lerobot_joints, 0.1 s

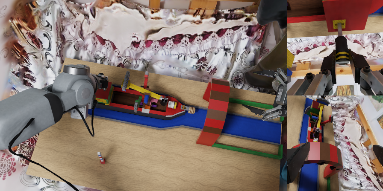R joints 70 4 -97 106 54 -3 -49, 492 -212 470, 47 73 -50, 86 -26 43, 91. L joints -56 -43 103 -101 44 -23 34, 606 212 292, 56 -10 -82, 17 99 -1, 19. Camera 106 59 1290, 40 1 -92, 3 -100 0
{"right_j1.pos": 69.9, "right_j2.pos": 4.5, "right_j3.pos": -97.4, "right_j4.pos": 105.8, "right_j5.pos": 53.7, "right_j6.pos": -3.2, "right_j7.pos": -49.0, "right_grip.pos": 90, "left_j1.pos": -55.9, "left_j2.pos": -43.2, "left_j3.pos": 103.1, "left_j4.pos": -101.3, "left_j5.pos": 43.7, "left_j6.pos": -23.1, "left_j7.pos": 33.9, "left_grip.pos": 19}

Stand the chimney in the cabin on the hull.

{"right_j1.pos": 69.9, "right_j2.pos": 4.5, "right_j3.pos": -97.4, "right_j4.pos": 105.8, "right_j5.pos": 53.7, "right_j6.pos": -3.2, "right_j7.pos": -49.0, "right_grip.pos": 91, "left_j1.pos": -55.4, "left_j2.pos": -43.4, "left_j3.pos": 103.2, "left_j4.pos": -101.1, "left_j5.pos": 44.0, "left_j6.pos": -22.9, "left_j7.pos": 33.5, "left_grip.pos": 0}
